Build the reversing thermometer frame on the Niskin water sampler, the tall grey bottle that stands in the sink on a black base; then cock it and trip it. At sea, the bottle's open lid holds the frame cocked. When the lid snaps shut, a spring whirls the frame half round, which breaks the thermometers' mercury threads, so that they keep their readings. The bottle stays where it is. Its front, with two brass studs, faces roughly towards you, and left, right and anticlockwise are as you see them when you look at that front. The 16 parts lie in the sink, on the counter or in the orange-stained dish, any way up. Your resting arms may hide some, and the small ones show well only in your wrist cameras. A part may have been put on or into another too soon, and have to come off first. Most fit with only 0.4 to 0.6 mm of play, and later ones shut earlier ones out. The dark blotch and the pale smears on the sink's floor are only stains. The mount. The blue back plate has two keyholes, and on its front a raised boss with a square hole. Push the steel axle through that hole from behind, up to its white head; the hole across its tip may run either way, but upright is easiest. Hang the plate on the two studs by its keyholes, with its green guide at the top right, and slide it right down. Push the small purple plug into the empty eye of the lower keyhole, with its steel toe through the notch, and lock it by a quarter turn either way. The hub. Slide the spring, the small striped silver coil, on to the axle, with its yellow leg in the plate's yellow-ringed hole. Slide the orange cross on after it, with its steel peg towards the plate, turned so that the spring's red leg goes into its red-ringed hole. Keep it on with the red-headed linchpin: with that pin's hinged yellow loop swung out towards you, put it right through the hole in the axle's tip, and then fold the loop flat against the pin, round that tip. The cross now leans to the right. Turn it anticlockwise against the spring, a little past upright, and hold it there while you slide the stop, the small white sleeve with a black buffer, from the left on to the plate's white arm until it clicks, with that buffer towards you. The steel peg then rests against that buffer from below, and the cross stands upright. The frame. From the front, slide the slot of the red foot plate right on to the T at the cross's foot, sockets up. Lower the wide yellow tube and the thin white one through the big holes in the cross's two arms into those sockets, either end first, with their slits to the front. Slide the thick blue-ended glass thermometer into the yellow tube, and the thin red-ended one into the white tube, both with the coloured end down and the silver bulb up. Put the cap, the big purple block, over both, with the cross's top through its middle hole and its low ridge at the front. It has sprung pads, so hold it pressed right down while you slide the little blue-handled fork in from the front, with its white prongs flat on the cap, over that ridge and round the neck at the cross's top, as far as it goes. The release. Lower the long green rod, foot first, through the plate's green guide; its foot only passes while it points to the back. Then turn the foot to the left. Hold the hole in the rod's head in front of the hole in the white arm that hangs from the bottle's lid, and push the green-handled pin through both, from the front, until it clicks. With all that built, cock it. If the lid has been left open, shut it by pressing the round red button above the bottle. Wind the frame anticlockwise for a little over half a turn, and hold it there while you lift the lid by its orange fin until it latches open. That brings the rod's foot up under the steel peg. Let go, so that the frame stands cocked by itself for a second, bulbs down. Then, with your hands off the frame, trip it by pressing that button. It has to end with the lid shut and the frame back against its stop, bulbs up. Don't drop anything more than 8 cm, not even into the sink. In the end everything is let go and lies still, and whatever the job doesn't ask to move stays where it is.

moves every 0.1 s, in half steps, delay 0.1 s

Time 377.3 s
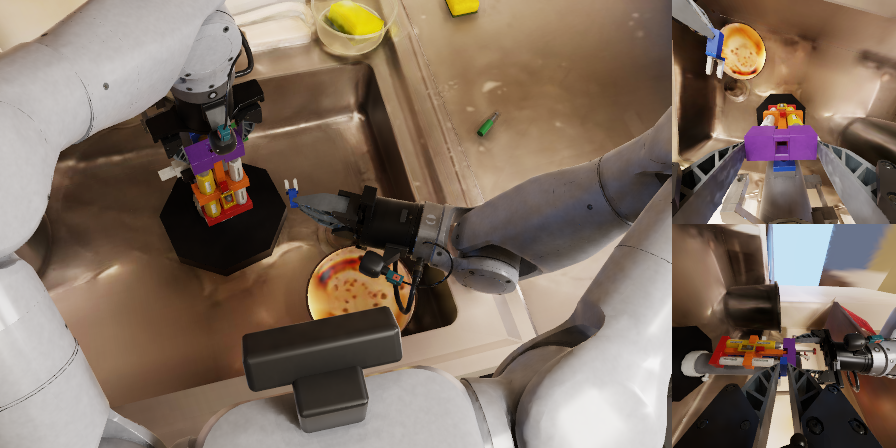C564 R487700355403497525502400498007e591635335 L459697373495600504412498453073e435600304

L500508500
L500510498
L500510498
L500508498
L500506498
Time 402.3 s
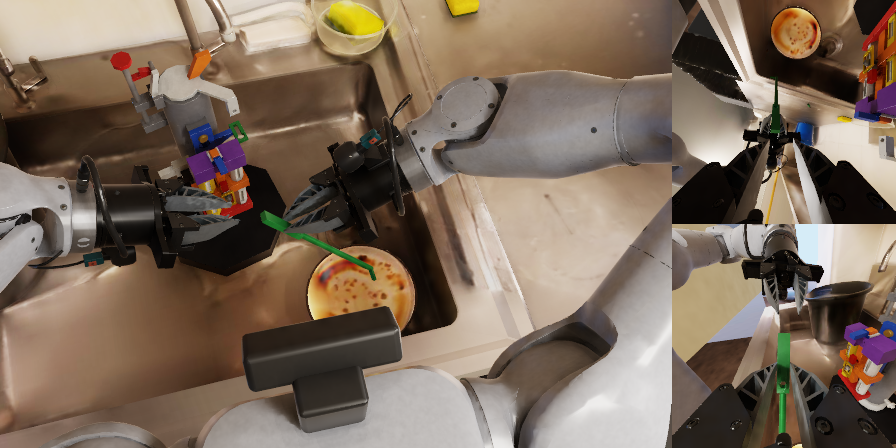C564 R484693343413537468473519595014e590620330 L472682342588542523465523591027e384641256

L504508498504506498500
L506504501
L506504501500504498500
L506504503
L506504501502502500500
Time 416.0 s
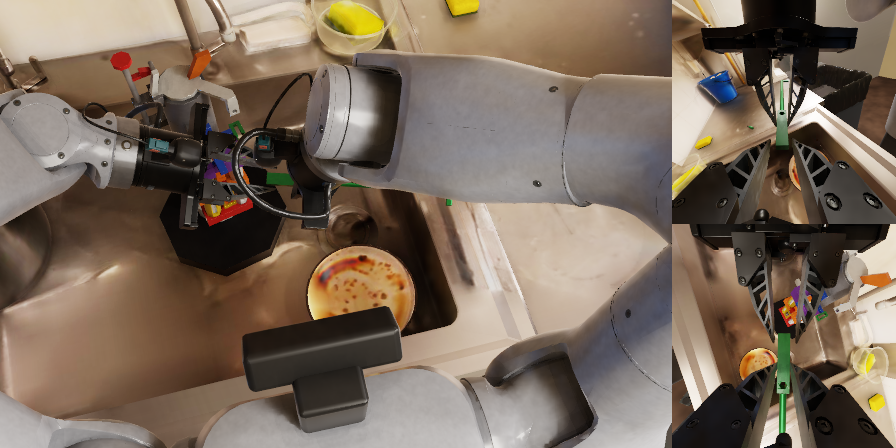C564 R489680352472591530504470595014e565583296 L483681352590542509496530405024e405608286

L506502499500502500475
L502500498500502500475
L500500500500500500487
L500500500500500500487
L500500500500500500487
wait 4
R500500500500500500514
R500500500500500500510
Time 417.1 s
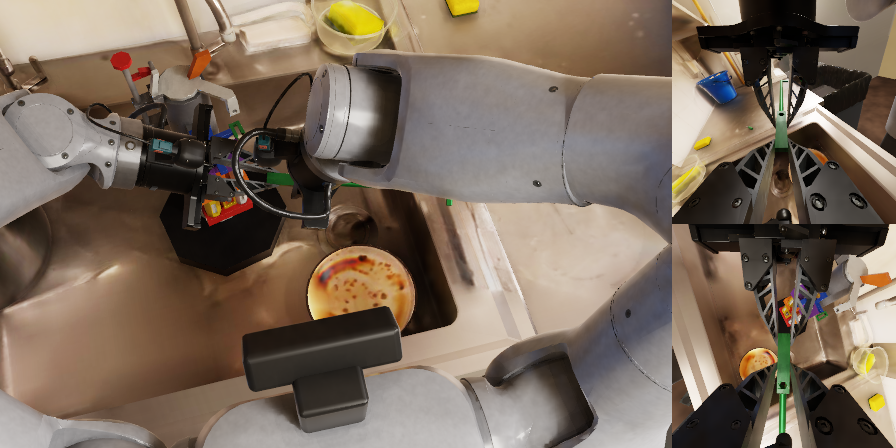C564 R489680352472591530504470595015e565583296 L483681352590542509495529405014e405608286

R500500500500500500507
hold
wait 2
R509474491
R518446481
R516428501503506514500
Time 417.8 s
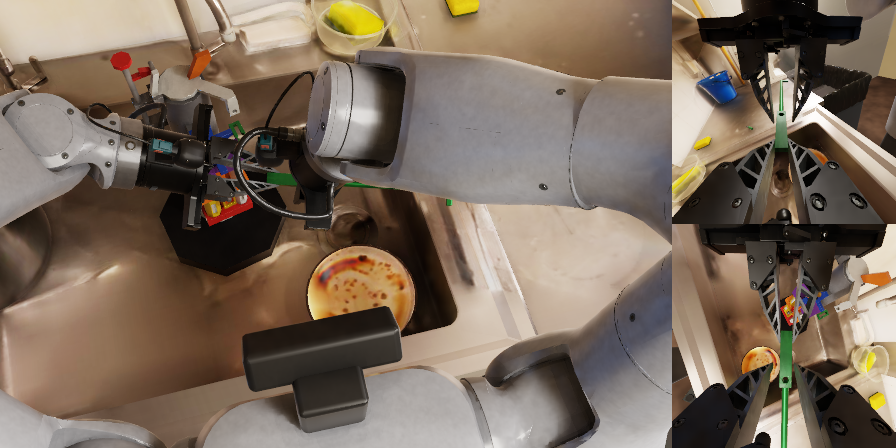C564 R491674350471591529505471596023e570584293 L483681352590542509495529405014e405608286

R510426521504510526500
R509430535501512530500
R506432543501512532500
R506436545501514532500
R508436545501514532500
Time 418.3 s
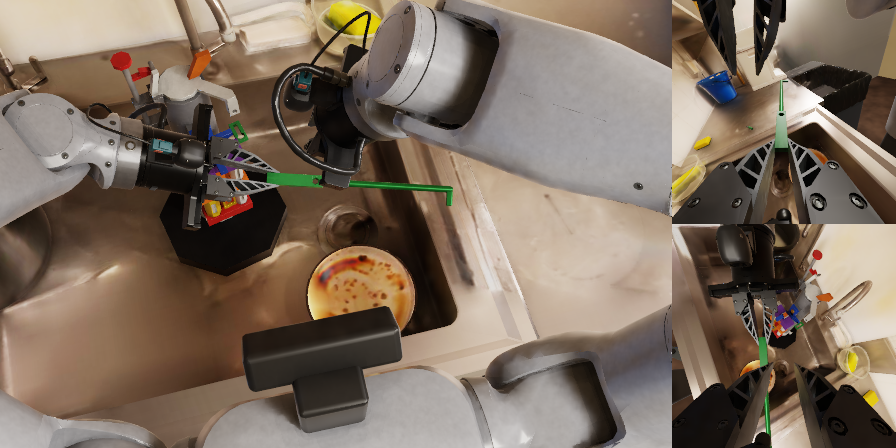C564 R493657359452581534522473594023e582588289 L483681352590542509495529405014e405608286

R508436545501512532500
R508436547501512532500
R504462528500508518500
R503486510499504506500
hold
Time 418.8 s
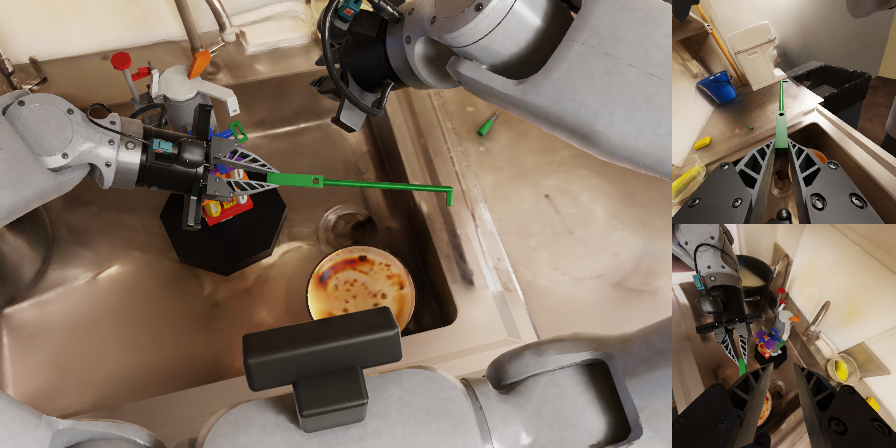C564 R494648366442572538532477592023e589591289 L483681352590542509495529405014e405608286

hold
R498498504e502500502
R492498517501504506500e501502512
R483498535501508514500e500506526
R477500552500512518500e498508542
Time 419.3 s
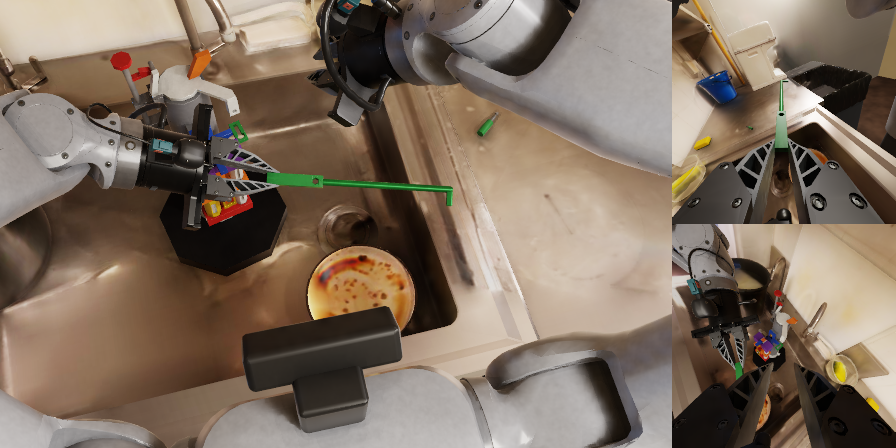C564 R493647369440569541536478591023e589592292 L483681352590542509495529405014e405608286

R476504568500518522500e497514554
R479510582498526528500e496520564
R488520597495534530500e498526572
R504534611491540529500e497534578
R522552616487548531500e497542578
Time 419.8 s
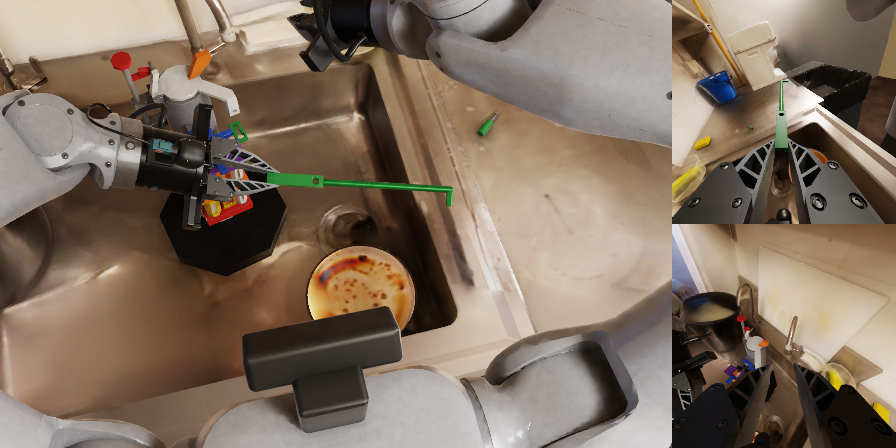C564 R489649393438553557563491577023e588598307 L483681352590542509495529405014e405608286

R546574620483558529500e497550578
R571600612478564524500e499558576
R594624598472568520500e500564570
R614648576469572513500e502568564
R628664549465574507500e503572556
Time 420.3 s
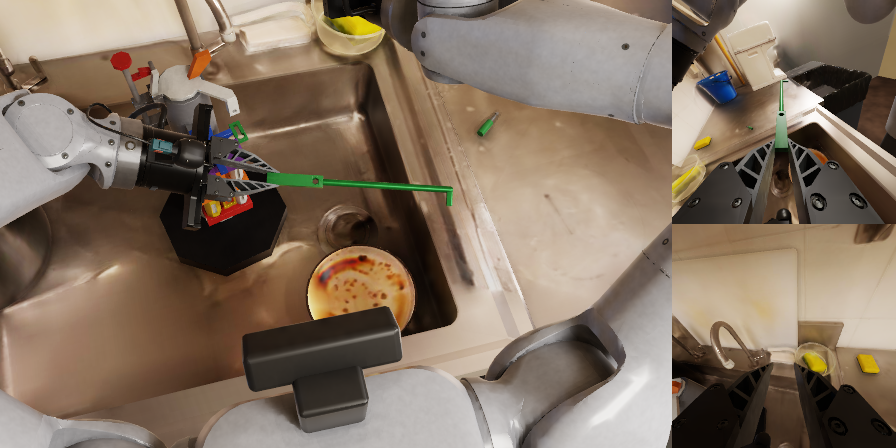C564 R513677422474558577597518518023e588613325 L483681352590542509495529405014e405608286

R633674515462572503500e504572549
R634674485460570499500e505570539
R628666459460564497500e505568531
R614648440460558495500e506562523
R597624428464550493500e507554517
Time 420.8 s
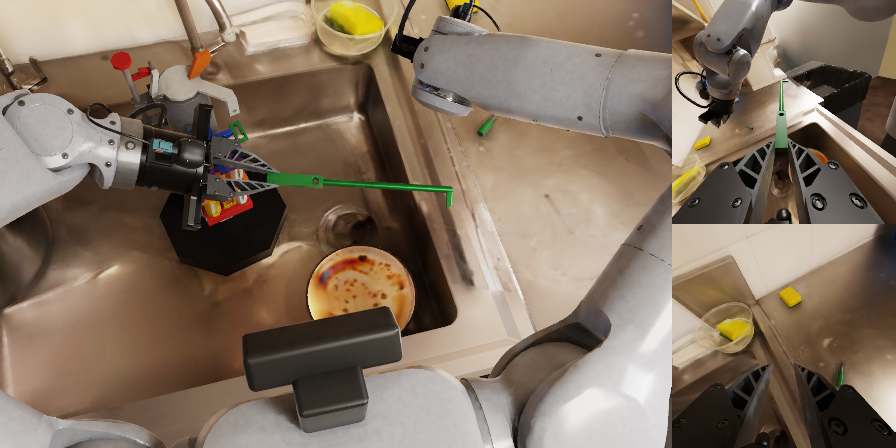C564 R544714416515580558591512460023e589626334 L483681352590542509495529405014e405608286

R574596432470540493500e505544512
R555570443476530494500e503532508
R531540467486516497500e502520504
R509518487494506499500e502508502
R502504496
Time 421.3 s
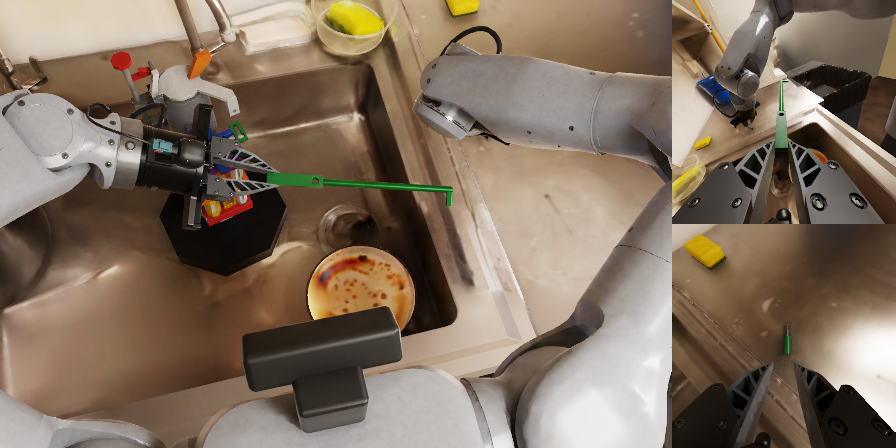C564 R556729405530587539580500439023e589634336 L483681352590542509495529405014e405608286

hold
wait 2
R509522509502500498500
R519542518504498498500
R521550516
R517544514e503542506
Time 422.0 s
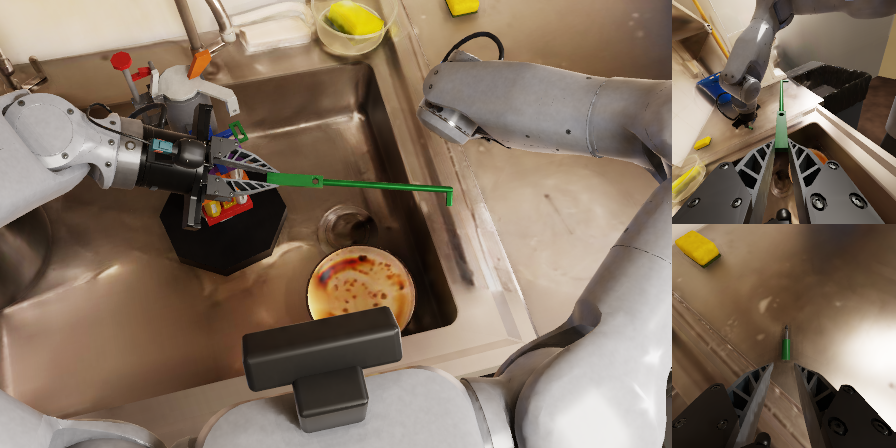C564 R558735408530586541580501440023e589637337 L483681352590542509495529405014e405608286

R509530511e506540503
R508524503
R506516503
R504508504
R500504504500500500477
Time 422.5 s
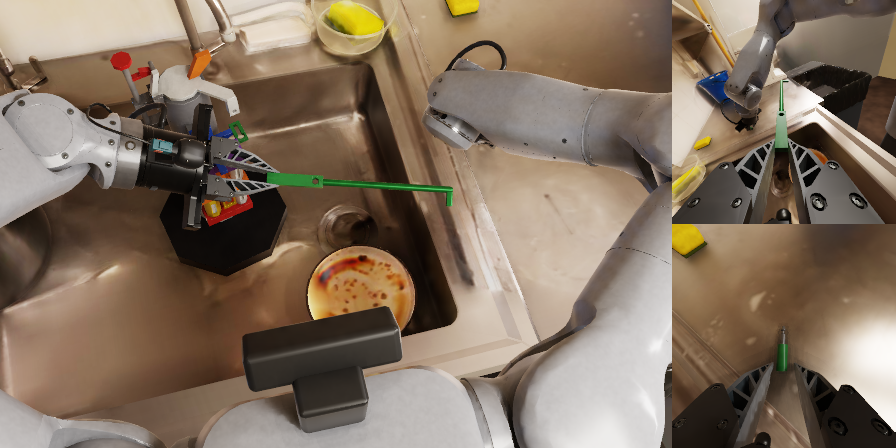C564 R560740409530586540580500439023e590643338 L483681352590542509495529405014e405608286

R498500502500500500477e504510498
R498500500500498500489e504510498
R500502498500500500489
R502502498500500500489
R500488498
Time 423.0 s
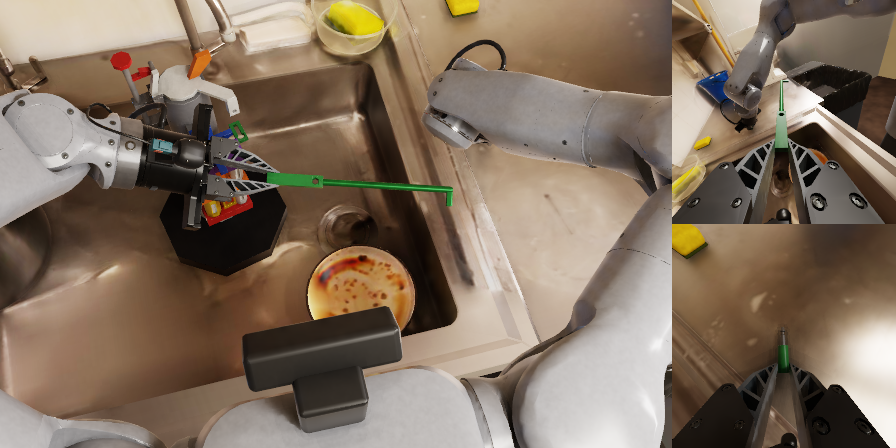C564 R560740410530586540580501439011e590643337 L483681352590542509495529405014e405608286

R498474498
R496454498
R494442497
R496460500
R498484502e508506495
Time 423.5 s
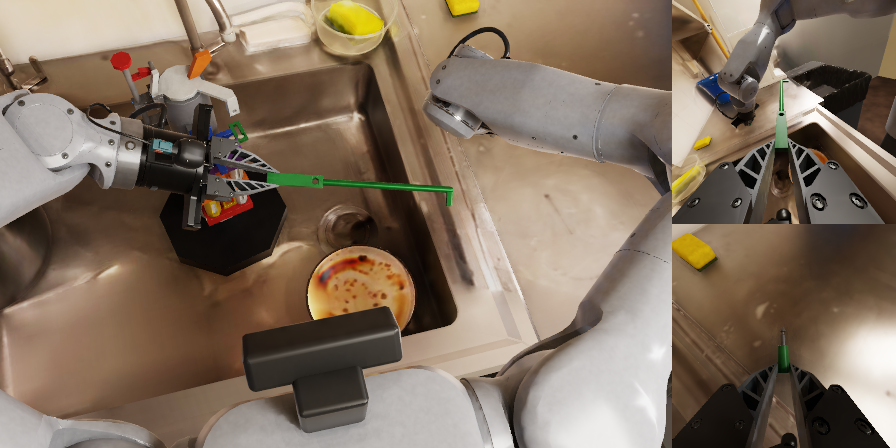C564 R559730409530586541580501440011e592641336 L483681352590542509495529405014e405608286

Re506510499
hold
hold
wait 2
R494498497500498504490 L497494506513502509490
R489496493501494508490 L493486513527504518490
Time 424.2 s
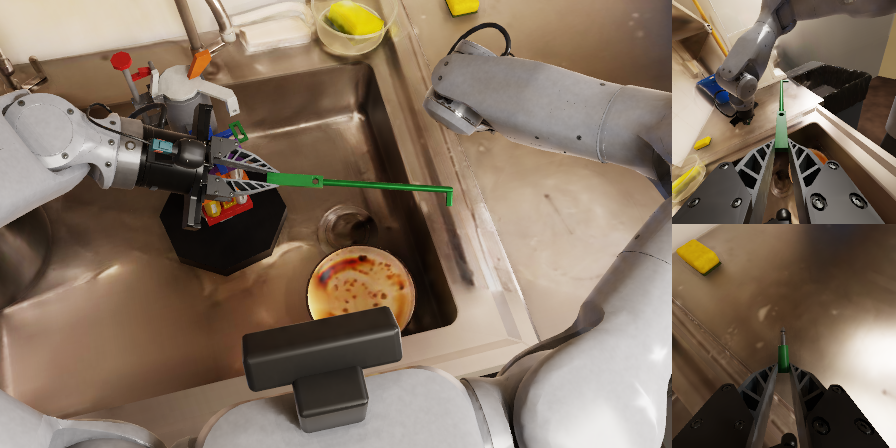C564 R558730408528587541580502441011e594641334 L482681353588546511493535407014e406606284

R481492492501494512490 L493480515532504523490
R481488490501494512490 L493480515532504523490
R477486490503492514490 L495482514532504523490
R477488488503492516490 L493482513532504523490
R477486488501492516490e528514476 L493482513530504521490
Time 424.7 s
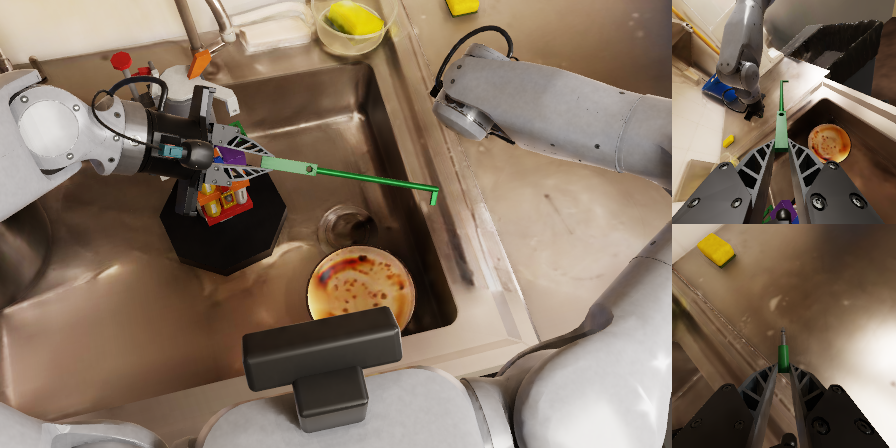C564 R553727405514589543584512447011e599642330 L480677358578558523480558421014e409600278

R477486488500492518490e526516476 L493482513528504521490
R487494493501496512490 L495488508517502514490
R487496491501496510490 L497488508517502514490
R477490488501492514490 L495488512525504518490
R483492490501494512490 L497488508519504514490
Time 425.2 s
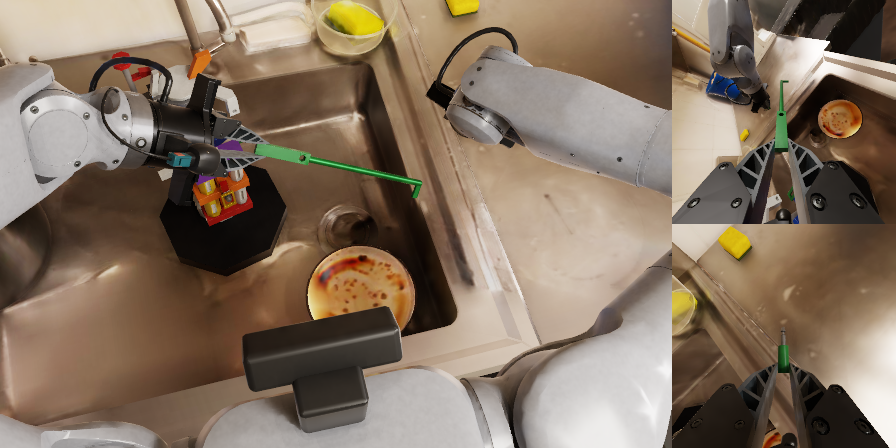C564 R548726403501590544585522452011e604644326 L479673360570563533469569435014e412596273

R485490493501496512490 L497488508519502512490
R477488488501494514490 L495486512525502516490
R483488492501494512490 L497486508519502514490
R483490492501494512490 L497486508519502514490
R479488490503494516490 L495488510525504516490
